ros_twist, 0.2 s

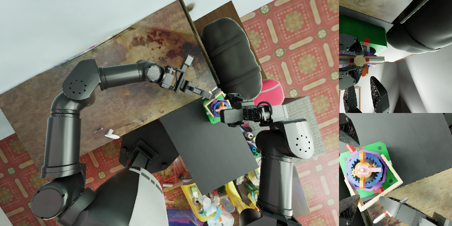R 553 -66 134, -13 11 -98, 67 74 -1, 91. L 561 18 110, 36 -90 -26, -5 -29 96, 18. Camera 416 173 819, -8 -7 -99, 66 -75 0

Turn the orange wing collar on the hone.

right_twist: {linear: {x: -0.006, y: 0.007, z: -0.031}, angular: {x: 0.00, y: 0.00, z: 0.00}}
right_gripper: {position: 0.091}
left_twist: {linear: {x: 0.000, y: 0.000, z: 0.000}, angular: {x: 0.00, y: 0.00, z: 0.00}}
left_gripper: {position: 0.000}
